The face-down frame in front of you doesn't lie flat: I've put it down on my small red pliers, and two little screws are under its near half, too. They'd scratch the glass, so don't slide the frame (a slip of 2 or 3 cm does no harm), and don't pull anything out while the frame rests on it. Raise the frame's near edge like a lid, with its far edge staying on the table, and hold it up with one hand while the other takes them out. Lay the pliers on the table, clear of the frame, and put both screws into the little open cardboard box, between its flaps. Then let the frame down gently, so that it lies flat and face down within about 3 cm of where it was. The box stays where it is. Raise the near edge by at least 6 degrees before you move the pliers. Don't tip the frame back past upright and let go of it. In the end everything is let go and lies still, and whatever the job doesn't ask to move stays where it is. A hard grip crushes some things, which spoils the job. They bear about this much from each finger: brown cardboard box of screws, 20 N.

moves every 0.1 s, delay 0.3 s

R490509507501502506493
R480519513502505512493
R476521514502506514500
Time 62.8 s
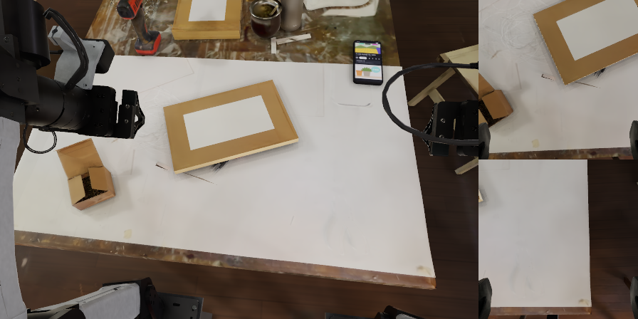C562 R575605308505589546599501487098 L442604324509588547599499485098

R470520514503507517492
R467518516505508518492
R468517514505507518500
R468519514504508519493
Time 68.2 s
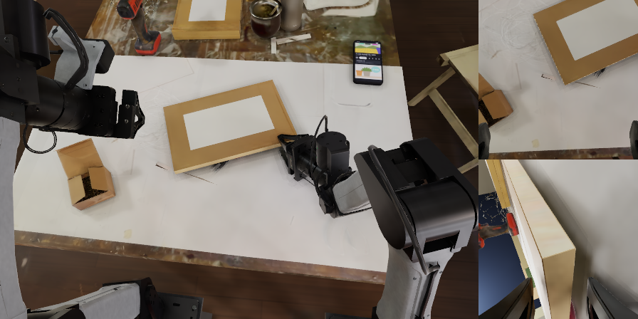C562 R516676352449541575511590458038 L442604324509588547599499485098

R499497506501500500495
R499496506501500500492
R499495507501500500492
R499495506501500500492
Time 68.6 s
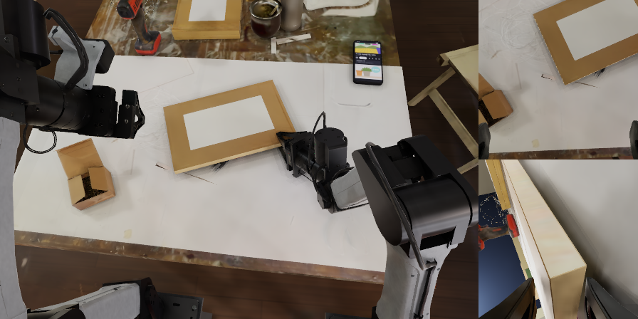C562 R515676354449541575511590458035 L442604324509588547599499485098

R499496504501500500492
R499495504502500500492
R499495503502500500495
R500497502501500501495
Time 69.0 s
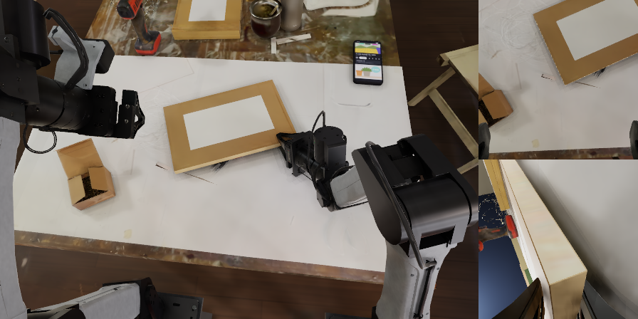C562 R515676355449542575511590457025 L442604324509588547599499485098

R500484501501500501506
R500469502
R500454506500500501500
R499443510
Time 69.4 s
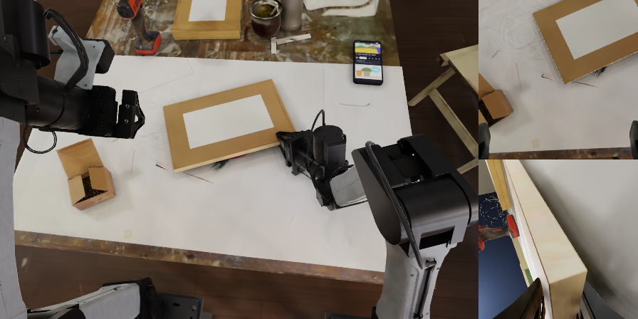C562 R515676355449541575512590458025 L442604324509588547599499485098

R497437517499500500500
R496434522495500499500
R495433528491500499506
R494435530490500498500
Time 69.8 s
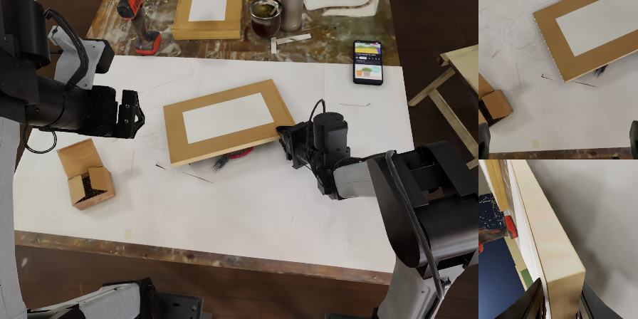C562 R515669356450549572513586451023 L442604324509588547599499485098

R493438533489500498500
R493447535487500497506
R492462537485500497500
R491470537484500496506
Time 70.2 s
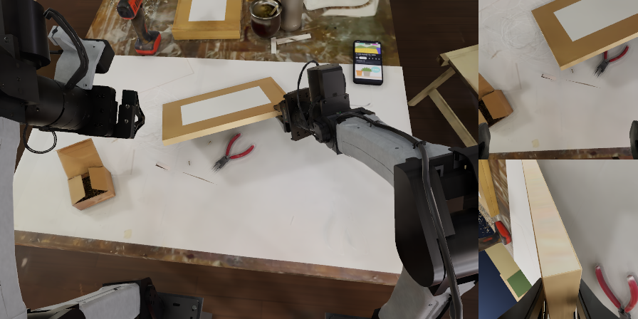C562 R513653363453565560517573434020 L442604324509588547599499485098

R492479527492499498500
R495488516
R498496505
R499497501
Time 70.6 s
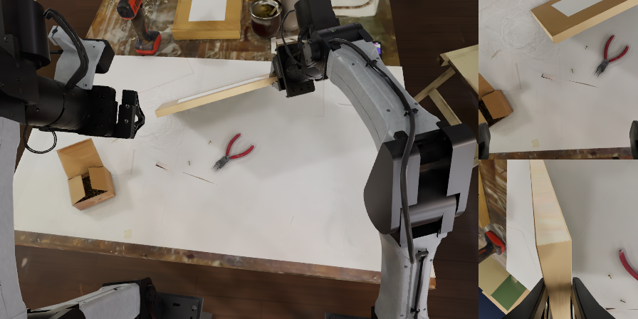C562 R511641374458579544521555419018 L442604324509588547599499485098

R500497501
R499497501
R499498501
R500498500
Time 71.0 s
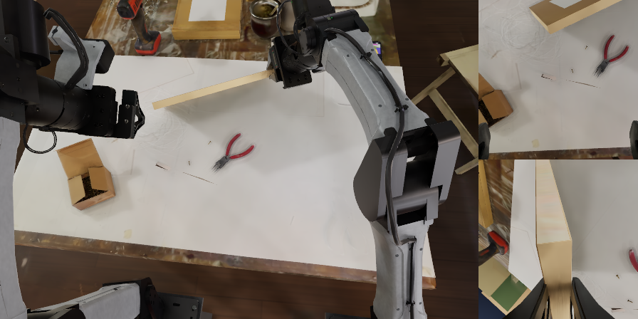C562 R510639376458580543521555419017 L442604324509588547599499485098

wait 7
L508513503498503501490
L515525506497506503490
L516527506496506503500
L516528505496506504488
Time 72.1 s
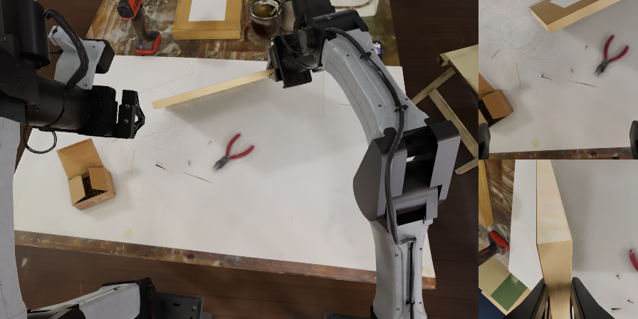C562 R510639376458580543521555420017 L442604324509588547599499484096

L517530507496506505489
R500499500500500501506 L519535507495506506495
L519537508495506506488
L518538508495506506488
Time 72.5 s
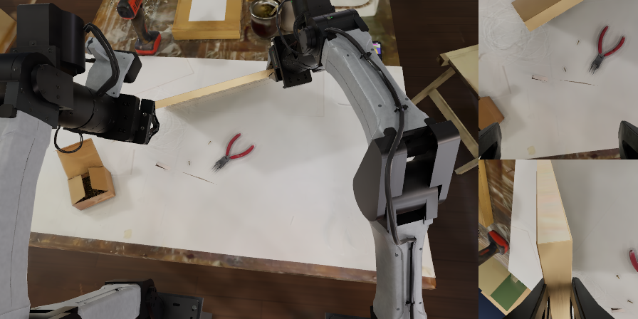C562 R510639377458580543522555420017 L448613327511590543597500475080

L518537508494506506494
L518537508494506506488
L519537509495507506488
L519537508495507506495
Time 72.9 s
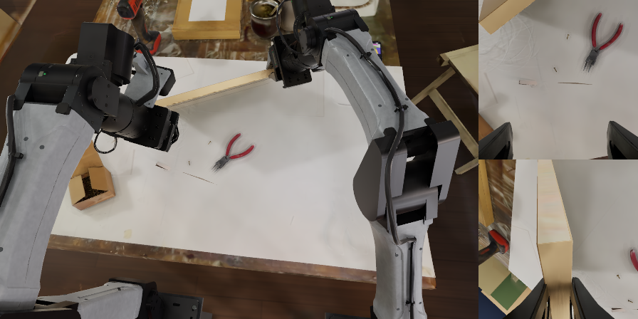C562 R510639377457579544522556420017 L456625330510592537594503466066

L519538507495507506491
L519538507495508506491
L518538507494508506500
L517539507494509507500
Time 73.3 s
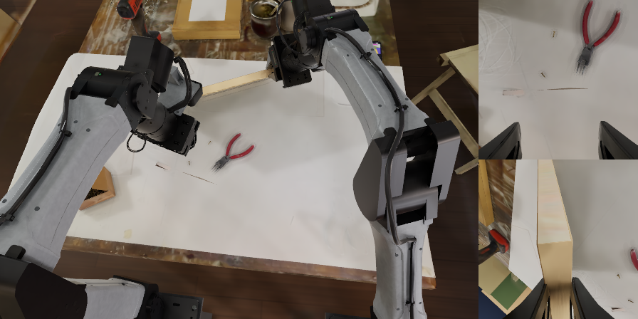C562 R510639377457579544522556420017 L463637333509595530590505458053

L517540507495509507500
L515536505496509506500
L513533504496508506500
L512531504496508506500
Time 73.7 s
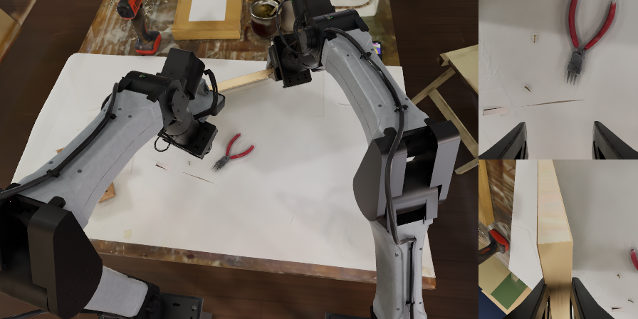C562 R510639377457579544522556420017 L470650336507597523586506450046

L513536506495509506500
L513537507495509506500
L510530508497508505500
L508522511499507504500
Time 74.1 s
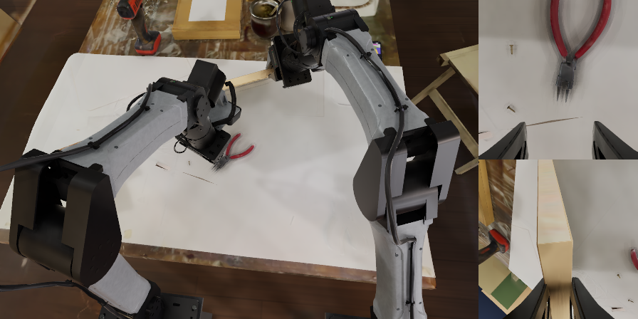C562 R510639377457579544522556420017 L475661338504598517582506443046

L506516513500507503500
L505514514501506503500
L506509515502506502500
L505506513503504501500
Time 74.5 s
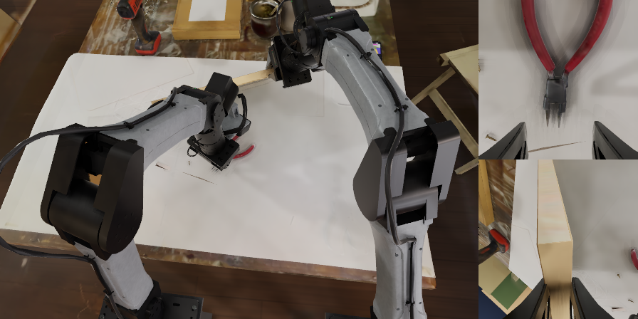C562 R510639377457579544522556420017 L477673339501599510577506437046

L505504512503503500500
L504505510503502500500
L503507508
L502508506
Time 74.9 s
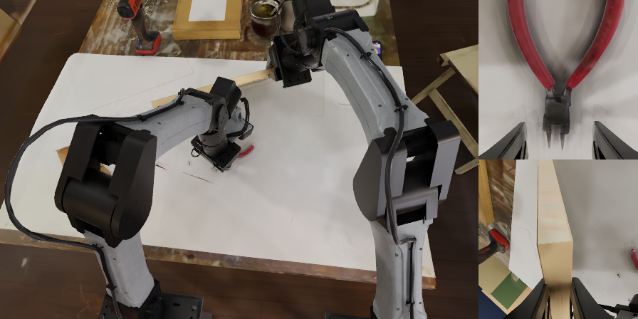C562 R510639377457579544522556420017 L477677340500600509574506434046

L501509503
L500508501
L499506500
L499506499
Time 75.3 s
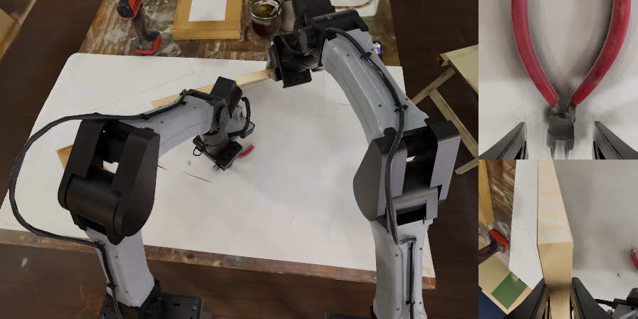C562 R510639377457579544522556420017 L478679342501599511574507433046

L499506499
L499506499
L499505499
L499504498
L499502499
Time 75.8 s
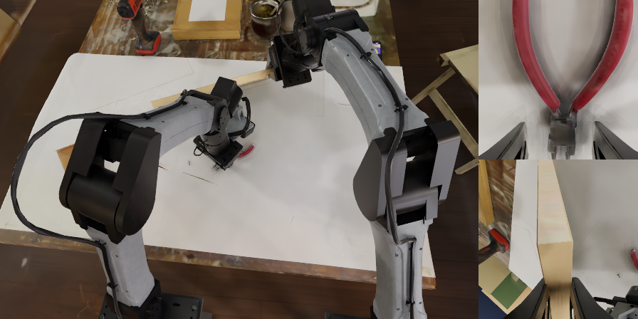C562 R510639377457579544522556420017 L478679343501599512574507433046

hold
hold
hold
L501501500500500500494
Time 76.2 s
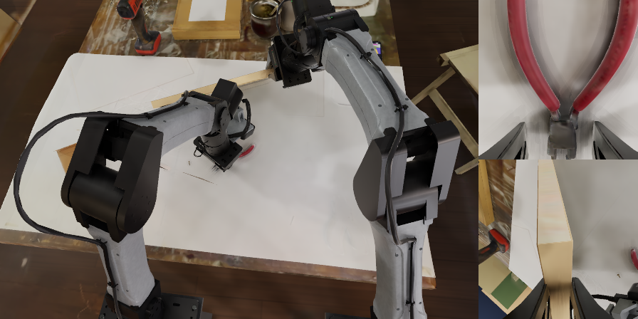C562 R510639377457579544522556420017 L478680342500599511574508433046

L501501500499500500494
L500500500499500500488
L500500500500500500488
L500500501500500500488
L499499501500500500488
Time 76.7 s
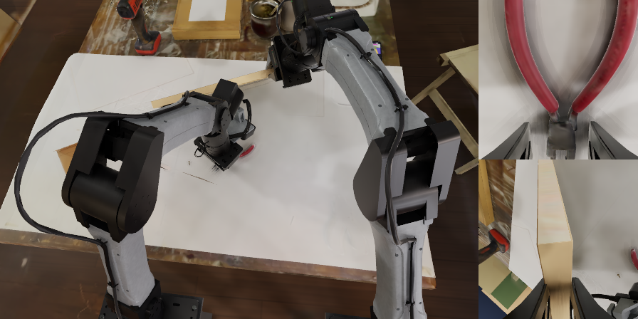C562 R510639377457579544522556420017 L478681342500599511573508432038

L499499501500500500488
L499499501500500500488
L500499501500499500489
L500499501500499500490
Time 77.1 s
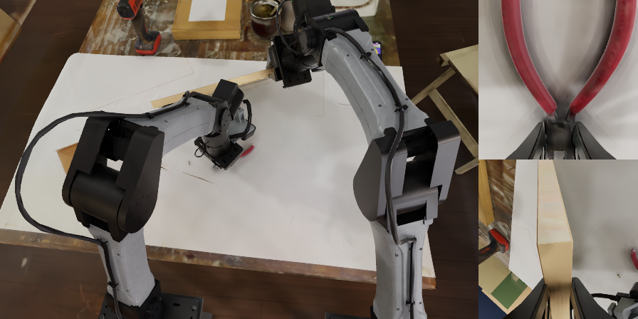C562 R510639377457579544522556420017 L478681342500599511573508432021

L500499501500499500490
L500499502500499500494
L500499502501499500494
L502488495501500500494
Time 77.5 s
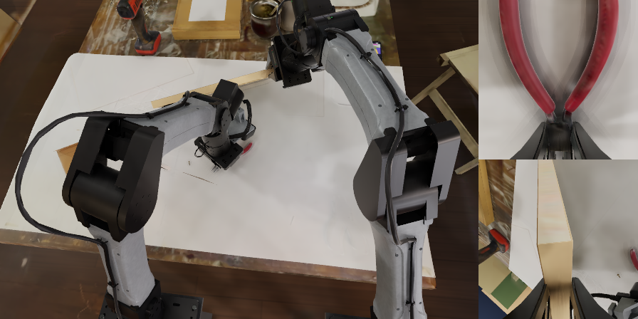C562 R510639377457579544522556420017 L478681342500599511573508432018

L502477487500500500504
L503472475
L506468469504499498500
L506471470505499497500
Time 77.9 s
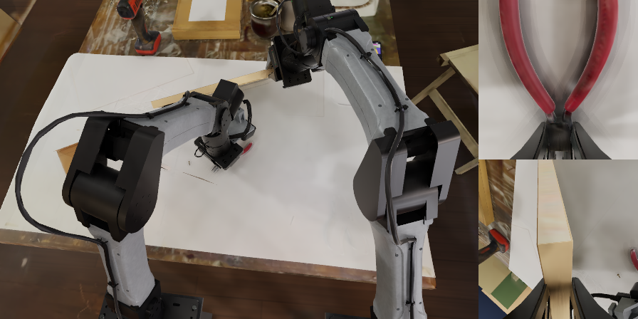C562 R510639377457579544522556420017 L478681341499600509573507432018

L503479469504499498500
L501487469503498498500
L500492463
L501493463502498498500
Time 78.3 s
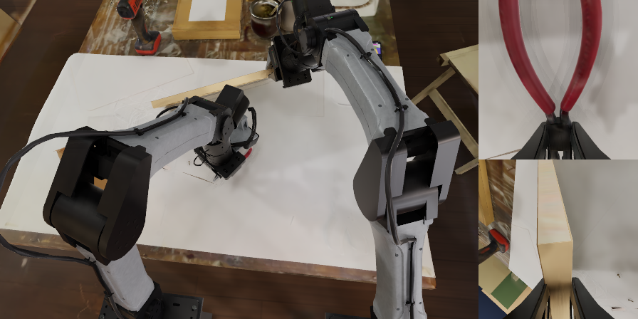C562 R510639377457579544522556420017 L480674332499600509572507431017

L502493471503498498500
L502498480503498498500
L501502485504498498500
L500504487503498498500
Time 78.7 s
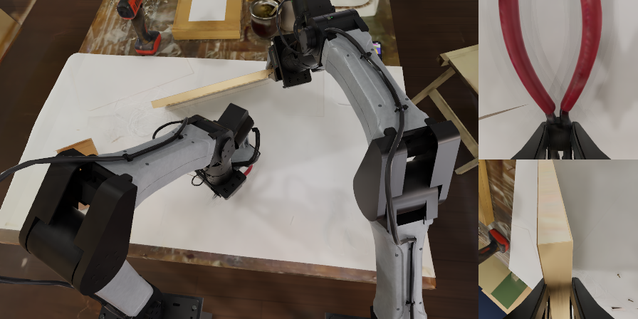C562 R510639377457579543522556420017 L480674320497600508572507431017

L501502488503499497500
L501501494503499497500
L502501496503499497500
L502502498503499497500
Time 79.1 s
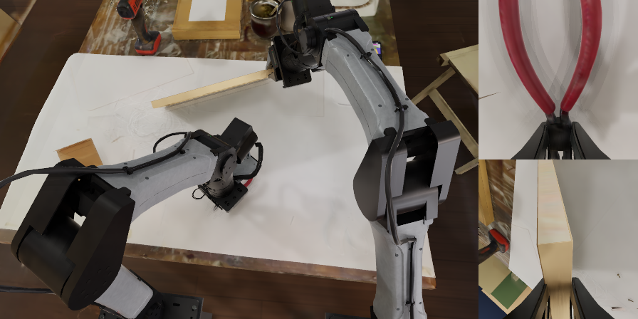C562 R510639377457579543522556420017 L480677315497600508572508431017

L501503498503500498500
L501505497
L501504497
L500502496
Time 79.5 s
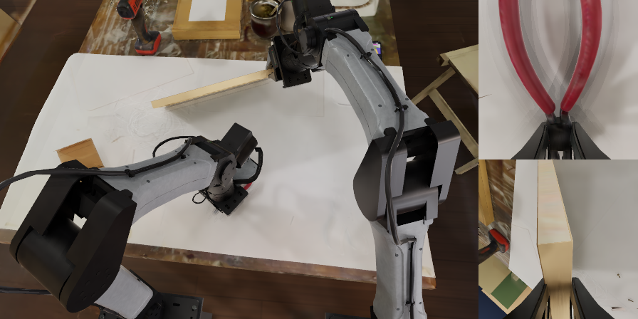C562 R510639377457579543522556420017 L480679314498600509573508432017

L499501497
L500501497
L500500497
L500500497
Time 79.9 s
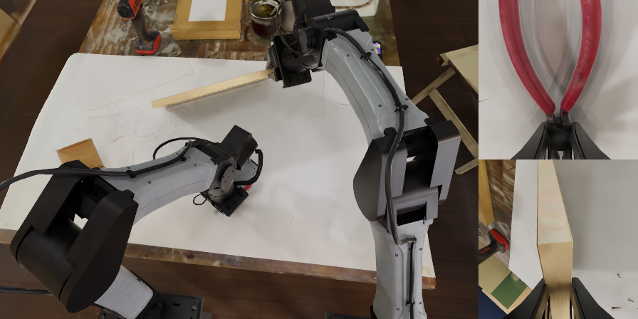C562 R510639377457579543522556420017 L480680314499599510573508432017

L500499497
L500498499
L501497501
L501496501
L501496501
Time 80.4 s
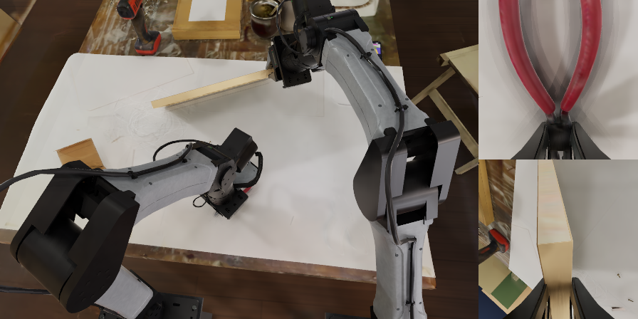C562 R510639377457579543522556420017 L480681313498599510573508432017

L501497501
hold
hold
hold
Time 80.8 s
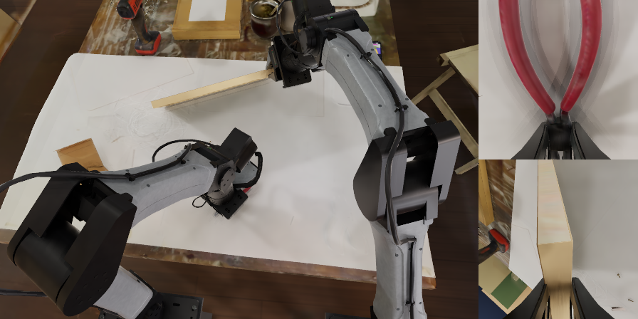C562 R510639377457579543522556420017 L480680313499599511573508432017

L500500500500500500514
L500500500500500500510
hold
hold
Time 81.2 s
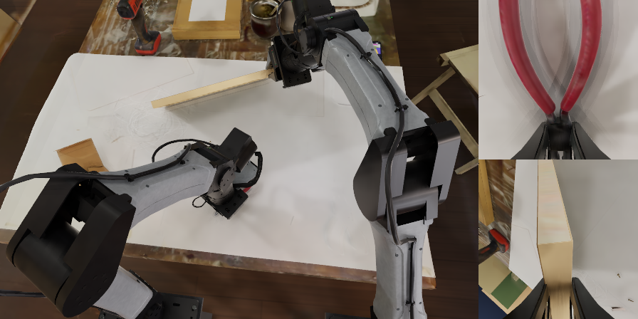C562 R510639377457579543522556420017 L480680313499599511573508432020

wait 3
L500491500
L500481500
L499470511505500496500
L502463526512500491500
L501468536514500490500
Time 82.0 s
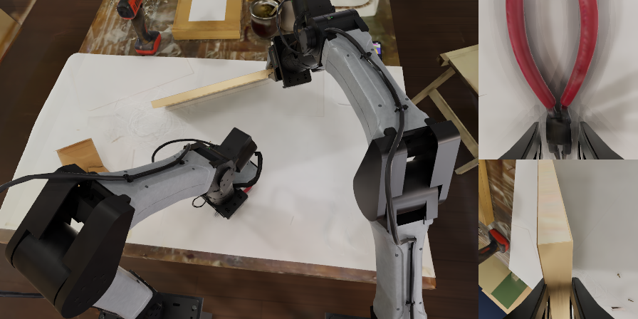C562 R510639377457579543522556420017 L480679312499599510573508432027

L496477540512500491500
L494486543511501492500
L494489546512502491500
L495491539510503492500
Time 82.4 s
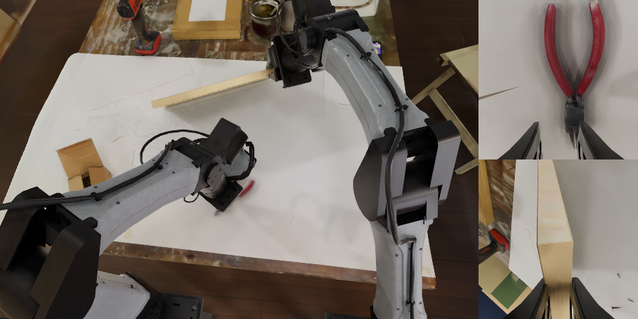C562 R510639377457579543522556420017 L479671318505598521575510434027

L495496534508504493500
L495500534507505493500
L493506538508504493500
L491511538507504492500
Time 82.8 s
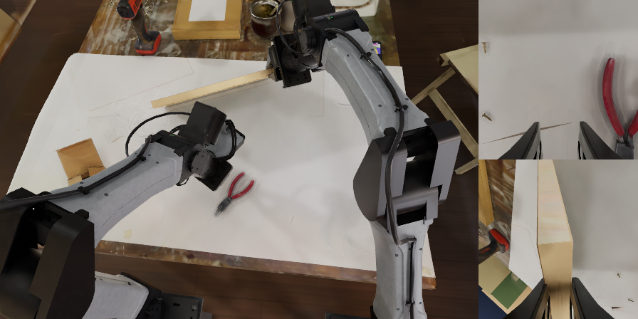C562 R510639377457579543522556420017 L475667332512593536577515438027

L493513529505504494500
L493518522503505494500
L495521520503505494500
L494527517502504495500
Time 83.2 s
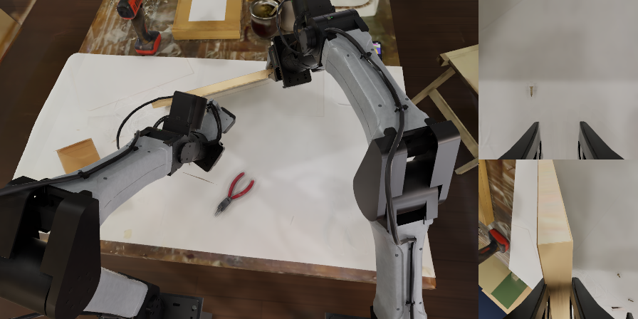C562 R510639377457579543522556420017 L472666346519585550578518440027

L495530512501504495500
L496529508500503496500
L496527505499503496500
L497522501497503498500
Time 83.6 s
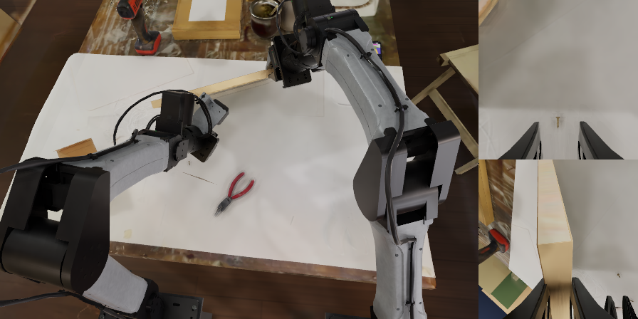C562 R510639377457579543522556420017 L471669355524578558579520441027

L497521498496503499500
L498520497497503499500
L497521497497502499500
L496522495496502499500
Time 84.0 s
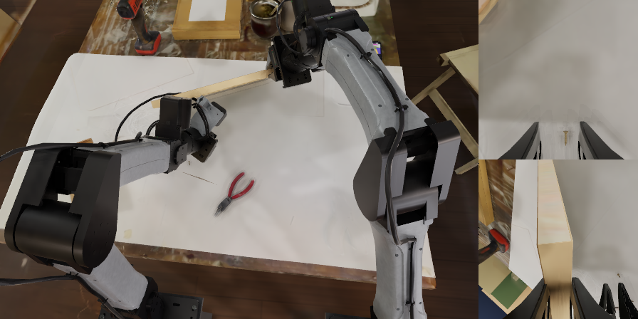C562 R510639377457579543522556420017 L470673358527575560579519441027

L497522496496502500500
L497521496496502500500
L497518496496502500500
L497515496496502500500
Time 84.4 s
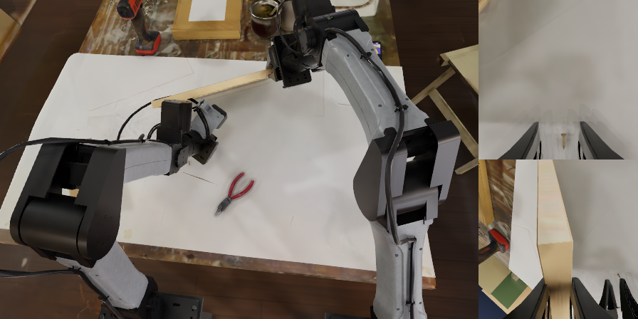C562 R510639377457579543522556420017 L470676358528574561578519441027

L497513497496501499500
L497512497496501499500
L497512497497501499500
L497512497497501499500
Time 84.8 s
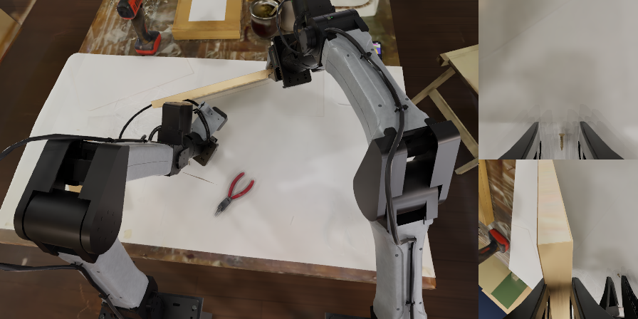C562 R510639377457579543522556420017 L470678358527575560578519441027

L498510497497501500500
L499506498
L500505498
L500504498
L499504499
